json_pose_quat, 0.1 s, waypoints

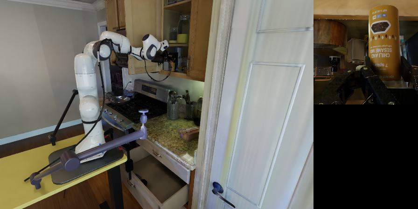R 752 71 614, 84 6 -54, -7 100 1, 47. Camera -232 -983 725, 57 74 -34, 79 -61 0
{"arm": {"position": [0.752, 0.071, 0.614], "rotation": [0.482, -0.026, 0.876, 0.020], "gripper": 0.047}}

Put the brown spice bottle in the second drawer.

{"arm": {"position": [0.664, 0.037, 0.553], "rotation": [0.413, -0.112, 0.904, -0.003], "gripper": 0.006}}
